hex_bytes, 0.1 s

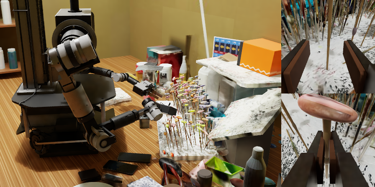R 181 778 1802, 51 50 70, 81 0 -58, 4. L 117 772 2055, 76 28 -58, -61 0 -80, 33. Camera 930, 0 34 94, 100 0 0

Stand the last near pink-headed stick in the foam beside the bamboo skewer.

7D17FE81C800800800FED80080080080080080089E
